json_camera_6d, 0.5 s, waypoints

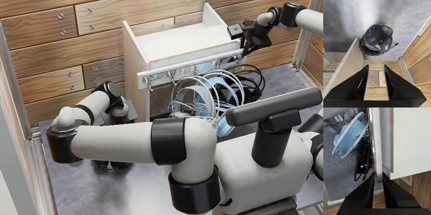R 277 -190 1408, -33 56 76, -28 -83 48, 19. L -146 54 1363, -17 41 89, -91 28 -30, 39. Camera 1235, 0 -71 -71
{"right": {"position": [0.277, -0.190, 1.408], "rotation": [-0.903, 0.053, -0.426, -0.277, -0.830, 0.484], "gripper": 0.019}, "left": {"position": [-0.146, 0.054, 1.363], "rotation": [0.371, 0.868, -0.330, -0.913, 0.275, -0.301], "gripper": 0.039}}

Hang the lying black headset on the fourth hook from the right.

{"right": {"position": [0.278, -0.190, 1.408], "rotation": [-0.903, 0.054, -0.426, -0.278, -0.830, 0.484], "gripper": 0.009}, "left": {"position": [-0.197, 0.115, 1.440], "rotation": [0.212, 0.899, -0.382, -0.953, 0.104, -0.284], "gripper": 0.040}}
